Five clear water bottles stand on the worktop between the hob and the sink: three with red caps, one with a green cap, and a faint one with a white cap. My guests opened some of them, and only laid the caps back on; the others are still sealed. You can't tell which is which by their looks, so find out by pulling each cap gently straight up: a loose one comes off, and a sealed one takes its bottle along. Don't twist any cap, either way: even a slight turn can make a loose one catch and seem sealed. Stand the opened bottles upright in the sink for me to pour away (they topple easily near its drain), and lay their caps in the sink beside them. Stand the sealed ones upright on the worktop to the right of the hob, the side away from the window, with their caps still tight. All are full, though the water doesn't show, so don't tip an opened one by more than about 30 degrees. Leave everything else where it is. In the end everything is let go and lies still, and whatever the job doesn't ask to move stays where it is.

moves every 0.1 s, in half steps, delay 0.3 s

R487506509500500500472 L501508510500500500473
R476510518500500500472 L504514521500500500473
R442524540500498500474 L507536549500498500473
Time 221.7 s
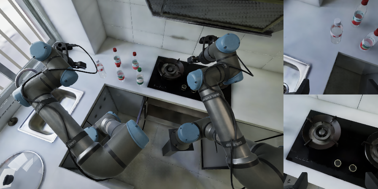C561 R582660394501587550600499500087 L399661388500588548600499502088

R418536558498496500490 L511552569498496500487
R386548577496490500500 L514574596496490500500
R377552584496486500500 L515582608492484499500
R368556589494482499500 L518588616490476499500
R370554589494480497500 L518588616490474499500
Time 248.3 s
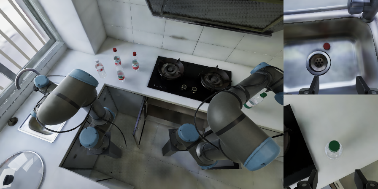C561 R700688351526593527573500431060 L328731378467593517545500589060

L649446560502544502500
L651452560500544500500
L650452562500544500500
L650452562500544500500
L650452562500546500500
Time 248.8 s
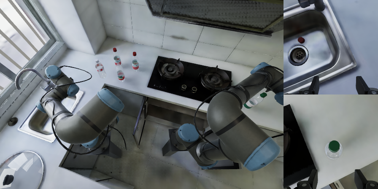C561 R700688351526593527573500431060 L364715392475593527573500568060

L650452562500546500500
L650456562500544500500
L653460560500542500500
L653466560500540500500
L654470562500540500500
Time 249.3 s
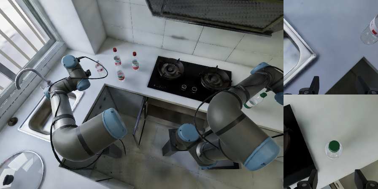C561 R700688351526593527573500431060 L394706404485593534591500542060

L654482562500536500500
L654488562500534500500
L643498557500526500500
L633504554500522500500
L595508538500514500500
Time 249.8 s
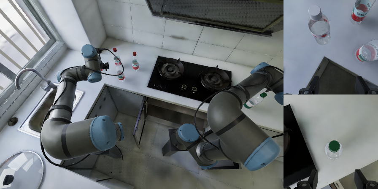C561 R700688351526593527573500431060 L428700418495593537599500513060

L564508525500510500500
L525504509
L512502503
L502498500
hold
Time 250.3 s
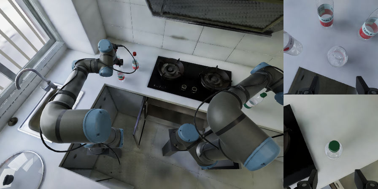C561 R700688351526593527573500431060 L448702426500593537600500501060

L501504512
L500510522
L501528548
L499542566
L499558566
L499560550
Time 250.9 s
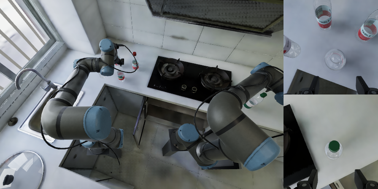C561 R700688351526593527573500431060 L449704432500593537600500501060

L499548526
L501534512
L500516502500500500460
L500508500500500500460
L500504498500500500460
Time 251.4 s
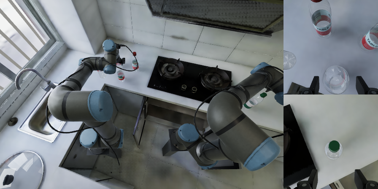C561 R700688351526593527573500431060 L449714441500593537600500501060

L500502500500500500460
L500502500500500500470
L500502500500500500474
L500502498498500500474
L500492498498500500474
